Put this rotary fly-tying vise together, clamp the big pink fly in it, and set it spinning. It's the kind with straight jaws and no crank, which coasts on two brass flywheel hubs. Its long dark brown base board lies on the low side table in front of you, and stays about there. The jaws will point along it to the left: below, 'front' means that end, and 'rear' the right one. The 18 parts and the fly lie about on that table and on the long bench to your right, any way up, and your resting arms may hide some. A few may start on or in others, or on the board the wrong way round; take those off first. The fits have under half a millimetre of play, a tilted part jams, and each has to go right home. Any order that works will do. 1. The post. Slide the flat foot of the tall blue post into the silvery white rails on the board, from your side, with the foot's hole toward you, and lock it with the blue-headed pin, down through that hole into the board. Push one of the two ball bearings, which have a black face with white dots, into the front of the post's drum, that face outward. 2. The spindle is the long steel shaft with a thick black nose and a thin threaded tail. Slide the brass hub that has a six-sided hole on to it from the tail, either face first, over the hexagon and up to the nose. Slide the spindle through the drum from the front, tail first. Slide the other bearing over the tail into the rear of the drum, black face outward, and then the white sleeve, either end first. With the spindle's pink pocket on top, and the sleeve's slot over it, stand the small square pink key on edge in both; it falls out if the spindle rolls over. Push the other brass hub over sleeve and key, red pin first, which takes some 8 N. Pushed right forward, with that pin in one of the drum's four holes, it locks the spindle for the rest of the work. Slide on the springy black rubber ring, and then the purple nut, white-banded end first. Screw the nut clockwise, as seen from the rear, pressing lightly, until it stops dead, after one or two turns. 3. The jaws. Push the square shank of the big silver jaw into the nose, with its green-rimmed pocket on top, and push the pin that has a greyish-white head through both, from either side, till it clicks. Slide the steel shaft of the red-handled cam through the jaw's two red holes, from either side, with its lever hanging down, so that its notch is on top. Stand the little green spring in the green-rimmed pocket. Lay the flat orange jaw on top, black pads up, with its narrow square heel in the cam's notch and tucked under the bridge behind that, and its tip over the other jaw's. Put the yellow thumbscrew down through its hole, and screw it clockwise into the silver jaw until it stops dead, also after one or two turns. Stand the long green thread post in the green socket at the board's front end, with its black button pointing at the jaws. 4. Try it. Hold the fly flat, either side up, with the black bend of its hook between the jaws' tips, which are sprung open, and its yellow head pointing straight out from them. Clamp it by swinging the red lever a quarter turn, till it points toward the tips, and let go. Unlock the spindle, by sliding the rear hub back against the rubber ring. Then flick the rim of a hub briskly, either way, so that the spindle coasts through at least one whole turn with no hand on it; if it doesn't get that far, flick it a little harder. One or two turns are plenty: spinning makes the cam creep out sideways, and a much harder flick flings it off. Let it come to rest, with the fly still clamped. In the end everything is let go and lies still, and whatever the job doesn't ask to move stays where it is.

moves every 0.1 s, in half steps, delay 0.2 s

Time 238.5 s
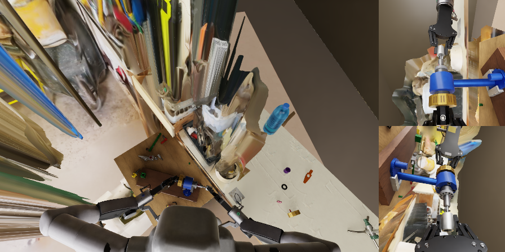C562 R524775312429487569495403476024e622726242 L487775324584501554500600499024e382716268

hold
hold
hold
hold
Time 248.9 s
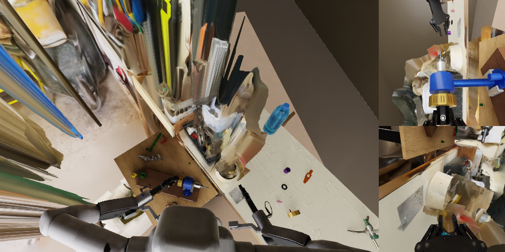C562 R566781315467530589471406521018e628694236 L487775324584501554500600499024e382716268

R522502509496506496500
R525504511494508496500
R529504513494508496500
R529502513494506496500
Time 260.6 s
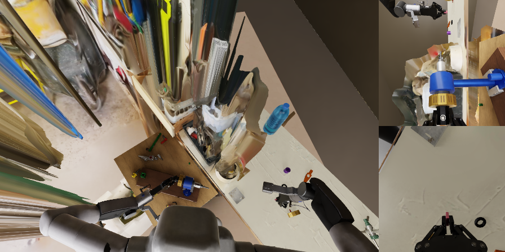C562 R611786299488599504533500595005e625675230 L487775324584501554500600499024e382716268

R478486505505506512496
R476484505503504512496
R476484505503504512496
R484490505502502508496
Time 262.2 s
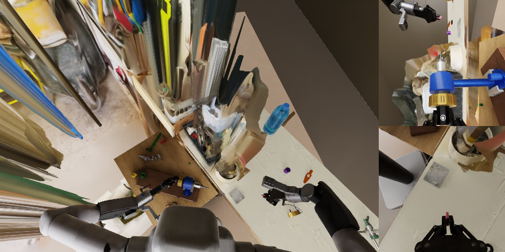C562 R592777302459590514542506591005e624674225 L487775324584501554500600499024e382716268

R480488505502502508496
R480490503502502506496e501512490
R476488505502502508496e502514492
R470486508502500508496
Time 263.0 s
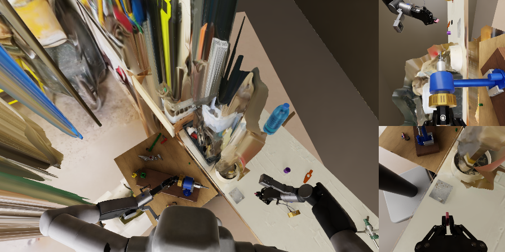C562 R582773303449584516544510589005e624676224 L487775324584501554500600499024e382716268

R476490507502500506496
R476490505500498506496
R472490505
R470488508500498504496
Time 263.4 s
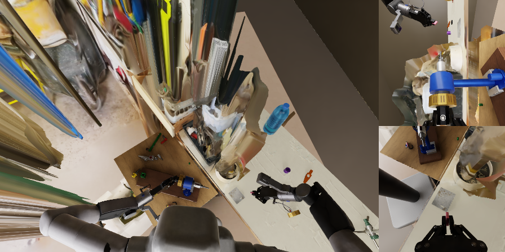C562 R577771304445582516543512589005e625677224 L487775324584501554500600499024e382716268

R468488508500496504496
R470488508500496504496
R468488506500498506496
R468488506500498504496
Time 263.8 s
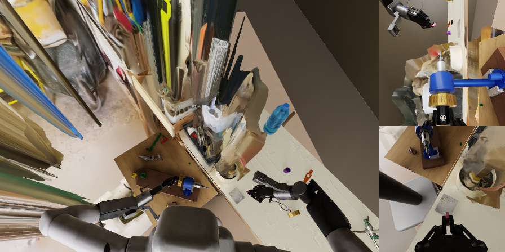C562 R572769305443581515542514590005e625678225 L487775324584501554500600499024e382716268

R474490507500498504496
R474490507500496502496
R474492505498496500496
R468490508498494500496
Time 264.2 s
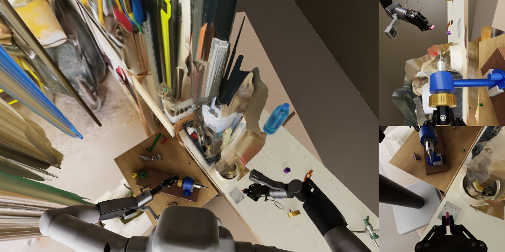C562 R566767305440579513540515590005e626681227 L487775324584501554500600499024e382716268

R468490508
R466488508500494500496
R468490506
R468490508500494502496
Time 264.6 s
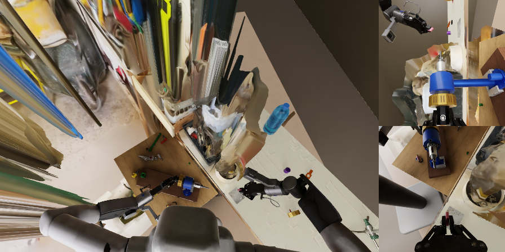C562 R561766306441580510538517591005e627684229 L487775324584501554500600499024e382716268

R474492505
R474492507500496498496
R472492507500496496496
R466490508500494496496
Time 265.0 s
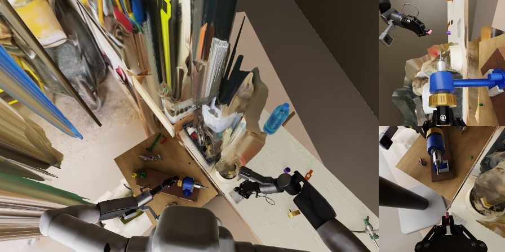C562 R556765307441580507536518592005e628689233 L487775324584501554500600499024e382716268

R466490508500494496496
R466490508502496496496
R466490508500496496496
R466490506500494496496
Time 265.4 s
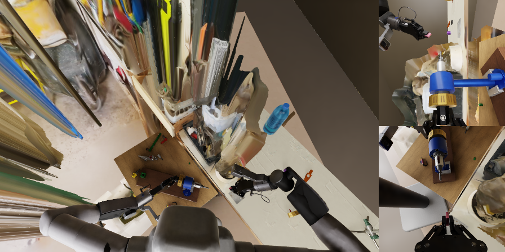C562 R550764308444582504534518592005e628694237 L487775324584501554500600499024e382716268

R470490508
R472492507502496496496
R472494507502496492496
R464492506502496492496
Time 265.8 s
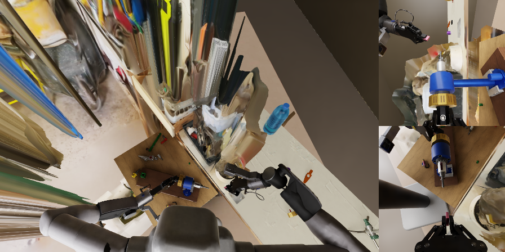C562 R545763309447584502532518593005e628701243 L487775324584501554500600499024e382716268

R464492506502496492496
R464492506502494492496
R464492506502494492496
R466492506502496492496
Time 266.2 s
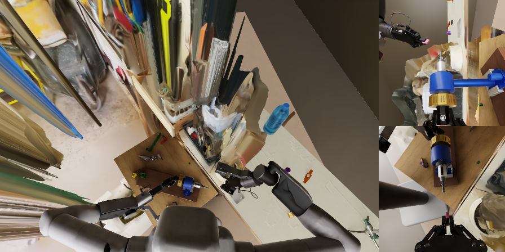C562 R539763309453588501532516593005e626707251 L487775324584501554500600499024e382716268

R466494506501496490496
R466496506501496490496
R473492511503496486496
R477490517505496484496
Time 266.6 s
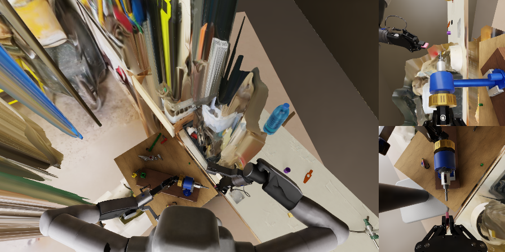C562 R533763309458591499531515594005e623708262 L487775324584501554500600499024e382716268

R477490519507496482496
R485492513505496488496
R485494513505496488496
R476498509501498486496
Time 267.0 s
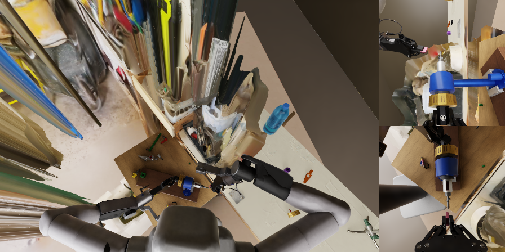C562 R527762310468595499530511595005e619694275 L487775324584501554500600499024e382716268

R472498509503496484496
R475496511505496484496
R476496509503496484496e446442545
R476496509503496486496e444442541
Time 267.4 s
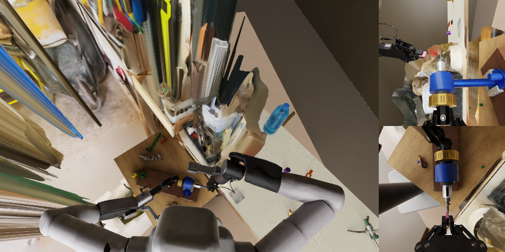C562 R522762311477597499530508595005e611684284 L487775324584501554500600499024e382716268

R477496513503498486496
R481498511503498488496
R480498509503498488496
R482498505501498490496e445442515
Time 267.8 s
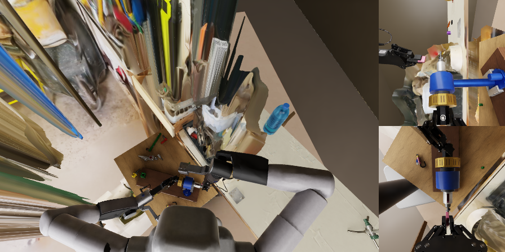C562 R518762312486599500529504596005e601675292 L487775324584501554500600499024e382716268

R484498507502498492496e444434509
R491496510503498490496
R490498508504498492496
R492502506502498494496
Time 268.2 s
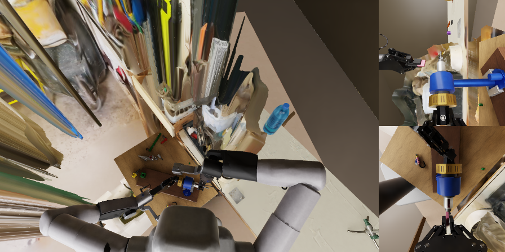C562 R514762313492600500528502596005e591666295 L487775324584501554500600499024e382716268

R494506504e462458496
R496508502e459450490
R502506508504500494496
R500506506
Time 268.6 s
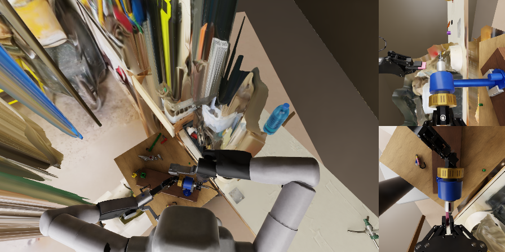C562 R512763313495600500527502596005e585661296 L487775324584501554500600499024e382716268

R496506504
R496506504502500498496e464466492
R494508502e455462490
R500504508504500494496
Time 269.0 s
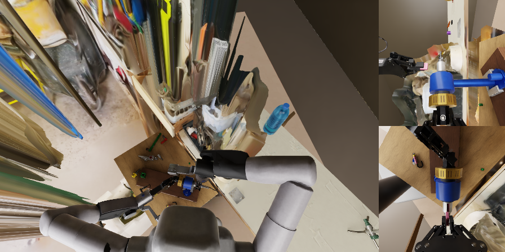C562 R512765313497600500527500596005e580657296 L487775324584501554500600499024e382716268

R498504506
R496506506
R496508504500500498496e476488499
R496508502e474486497
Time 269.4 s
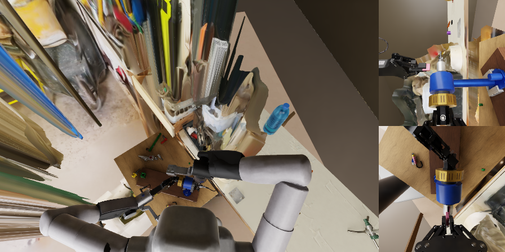C562 R511766314499600501527499596005e574653295 L487775324584501554500600499024e382716268

R500500504
R500498504
hold
hold
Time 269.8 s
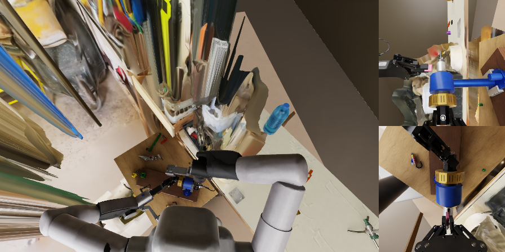C562 R511767314500600501527499596005e571651295 L487775324584501554500600499024e382716268

hold
R500502504
R502506504498500502496
R502508504496498504496
R504508502
R502508502496502504496
R502510502
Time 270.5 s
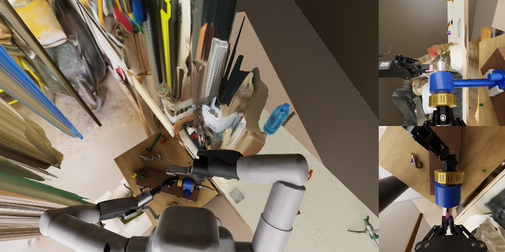C562 R511768314499600500526500596005e572652295 L487775324584501554500600499024e382716268

R502508504498500502496
R502504502
hold
hold
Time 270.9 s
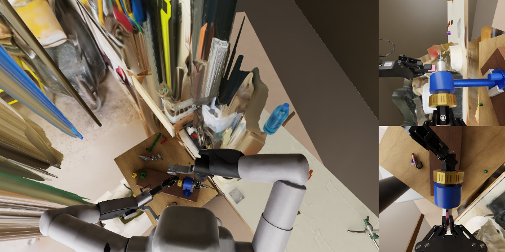C562 R511769315497600498526502596005e573654296 L487775324584501554500600499024e382716268

hold
R500504500
R500508500500500498496
R502510500
R502508500500500496496
R500508500
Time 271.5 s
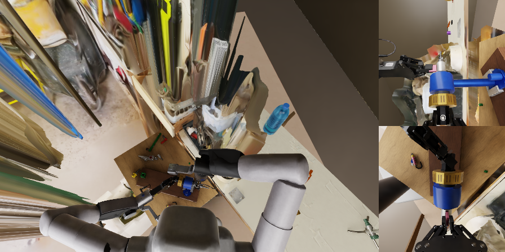C562 R511770315498600498526502596005e573654296 L487775324584501554500600499024e382716268

R500508500
R500508498
R500506498
R500504498
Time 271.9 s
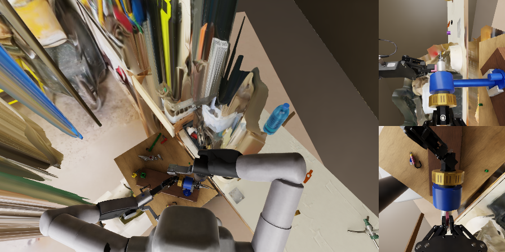C562 R512771315499600498527502596005e572655297 L487775324584501554500600499024e382716268

R500504498
R500504498
R500504498
R502504498
R502504498
R500504498
R500504498
R502504498
R502504498
R500504498
R500504498
R500508500
R500512500
R500512500
R500510500
R500510498
R500510498
R500510500
R500510500
R500510498
R500510498
R500510500
R500510500
R500510498
R500510498
R500510500
R500510500
R500506500
R500500502
R500502502500498500514
R500502500500500500506
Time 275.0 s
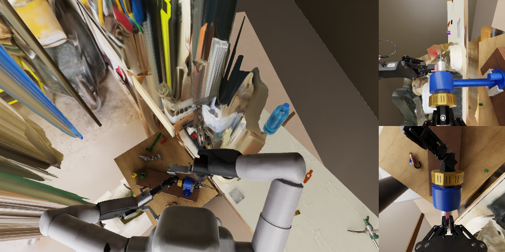C562 R511771315499600498527502596005e572655297 L487775324584501554499600499024e382716268

hold
hold
hold
hold
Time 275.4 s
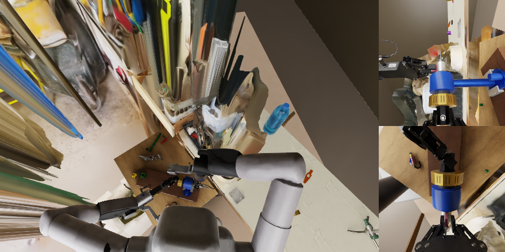C562 R511772315499600498527502596011e572655297 L487775324584500554500600499024e382716268

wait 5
R500500500500500500490
R500500500500500500490
hold
hold
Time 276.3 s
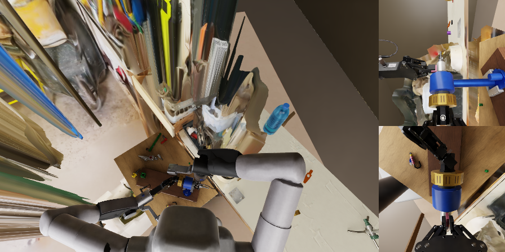C562 R511772315499600498527502596006e572655297 L487775324584501554500600499024e382716268

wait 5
R500504500
R500508500
R500510500
R500510500
R500508500
R500508498
R500508498
R500508498
R500508500
R500508500
R500508498
R500508498
R500508500
R500508500
R500508498
R500508498
R500508500
R500504500
R500500500
R500502500500498500514
R500502502500498500506
hold
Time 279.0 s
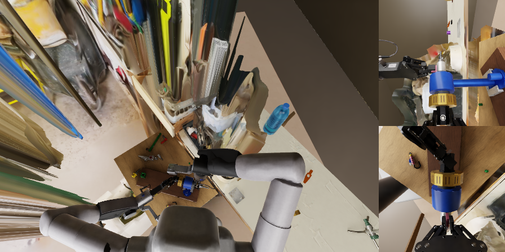C562 R511772316499600498527502596006e572655297 L487775324584501554500600499024e382716268

hold
hold
hold
hold
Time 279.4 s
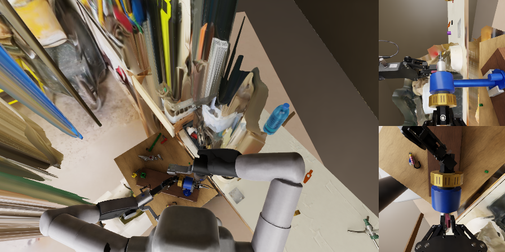C562 R511772316499600498526502597011e572656297 L487775324584500554500600499024e382716268

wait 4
R500500500500500500489
R500500500500500500489
hold
hold
hold
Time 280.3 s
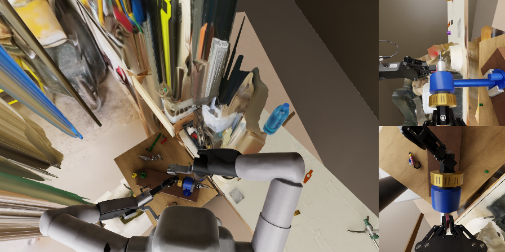C562 R511772316499600498526502597006e572656298 L487775324584501554500600499024e382716268

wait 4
R500504500
R500506500
R500508500
R500508500
R500506500
R500506500
R500506500
R500506500
R500506500
R500506500
R500506500
R500506500
R500506500
R500506500
R500506500
R500506500
R500502500
R500496502
R500498500498502498496
R500498498496502496496
R500498496496502496496
R500500494496502496496
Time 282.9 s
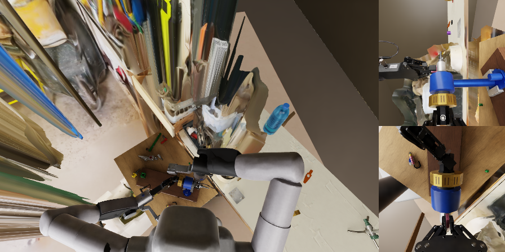C562 R511772316500600497527503596005e571656298 L487775324584501554500600499024e382716268

hold
hold
hold
hold
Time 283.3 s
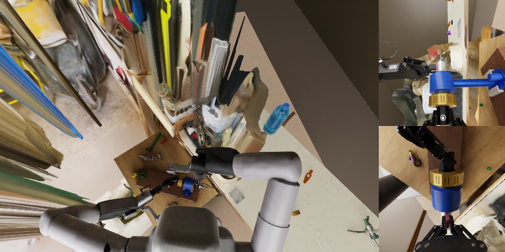C562 R512772315502600495528504596005e569656298 L487775324584501554500600499024e382716268

R498498498
R498498496
hold
hold
hold
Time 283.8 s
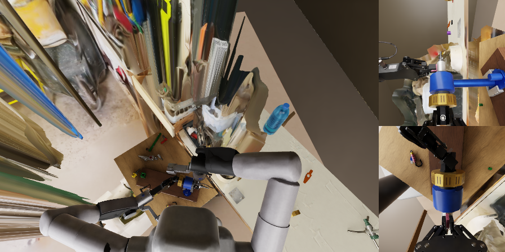C562 R512772315502600494528505596005e569656298 L487775324584501554500600499024e382716268

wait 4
R500500502
R500502502
R500504502
R500506502
R500506502
R500504500
hold
hold
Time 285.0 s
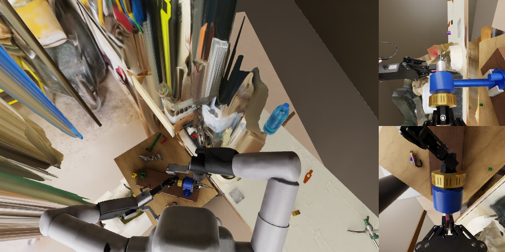C562 R511772315502600494528505596005e569656298 L487775324584501554500600499024e382716268

hold
R502504500
R502506500
R502504500
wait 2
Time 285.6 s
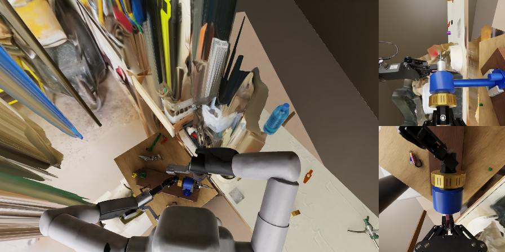C562 R511773315502600494528505596005e569656299 L487775324584501554500600499024e382716268

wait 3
R502500500498500500514
R500498500500500500510
R500498502500502500507
hold
hold
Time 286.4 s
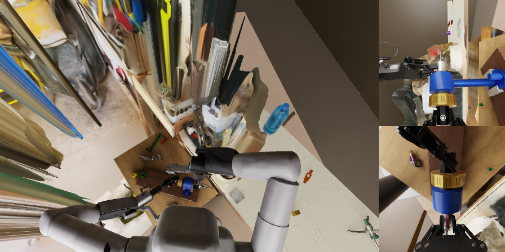C562 R511773315502600494528505596014e569656299 L487775324584501554500600499024e382716268

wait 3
R506488498
R510478497
R512472499
R512470501
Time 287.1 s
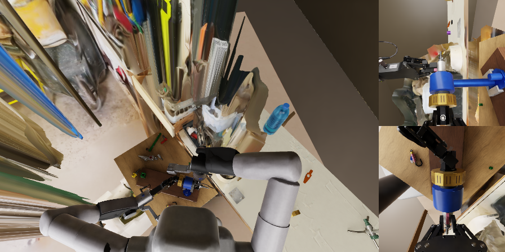C562 R512772314502600493529506596014e570656298 L487775324584501554500600499024e382716268

R514470501
R506482502
R508492500e497482486
R512496497e499482486
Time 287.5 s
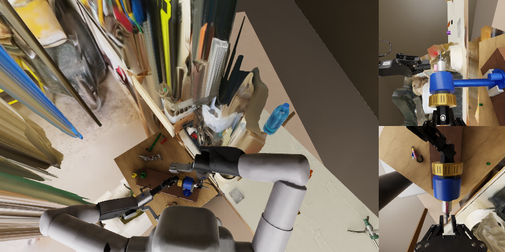C562 R515767314502600493529506596014e573653295 L487775324584501554500600499024e382716268

R518496499
R514496497
R512498497
R510498497
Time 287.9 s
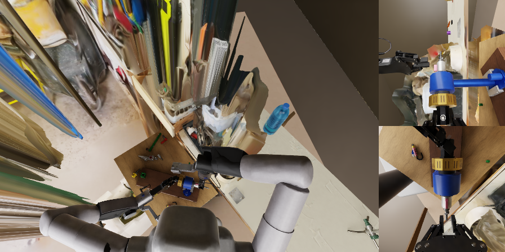C562 R517766314502600494529506596014e574651293 L487775324584501554500600499024e382716268

R510498499
R510496499
R510498499
R508498498
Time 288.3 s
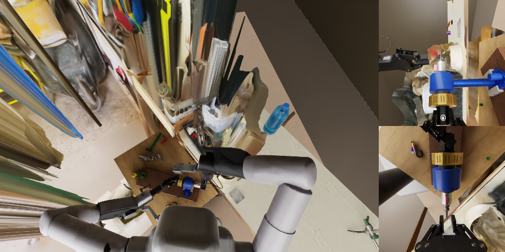C562 R519766313502600494528506596014e576650292 L487775324584501554500600499024e382716268

R508498498
R508498500
R508498500
R508498500
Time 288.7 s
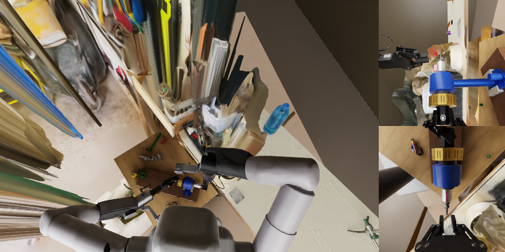C562 R521766312502600494529506596014e577650291 L487775324584501554500600499024e382716268

R510498499
R510498497
R506498498
hold
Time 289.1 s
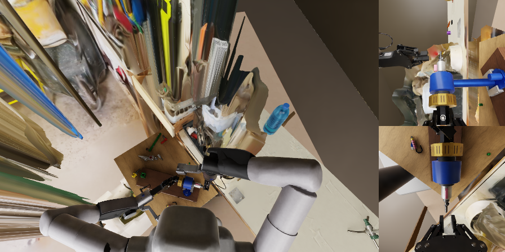C562 R523766312502600494529506596014e579650291 L487775324584501554500600499024e382716268

hold
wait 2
R498498500e504502500
R490498497498500508500e518512501
R478496491495500518500e538524502
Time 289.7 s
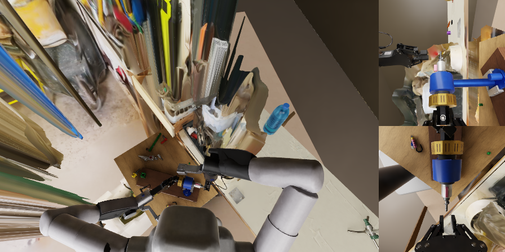C562 R523765312502600494529505596014e580650290 L487775324584501554500600499024e382716268

R469494488491500526500e558540501
R463488488490502533500e572554496
R464484492490506539500e584566490
R470478498490508541500e591576477
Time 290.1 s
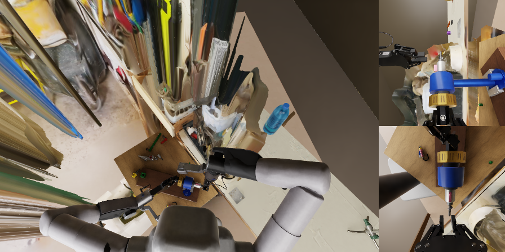C562 R519764311489599491527512596014e589656289 L487775324584501554500600499024e382716268

R482474503492512542500e594584463
R497472510494516542500e595588447
R515472517496518540500e591590431
R533476522500520536500e582588416
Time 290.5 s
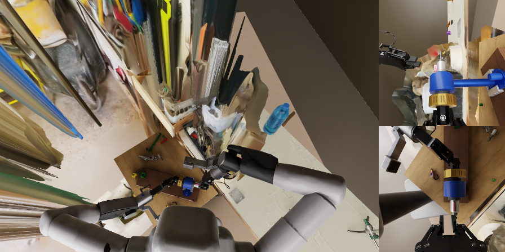C562 R514759311461591488527524593014e606670284 L487775324584501554500600499024e382716268

R553482523502524532500e573580400
R571490520503526526500e560570389
R587498518505528520500e546556384
R595504509505528514500e534544384
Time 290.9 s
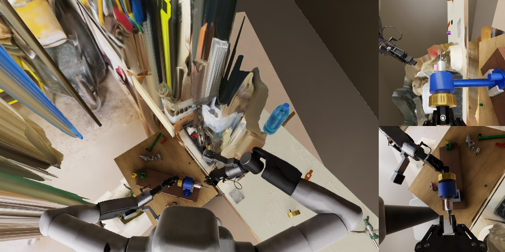C562 R522754316439579496533530590014e622686267 L487775324584501554500600499024e382716268

R596510501502526506500e521532391
R594512495502522502500e511520399
R586512490502520500500e504510412
R574512488502518498500e498504426
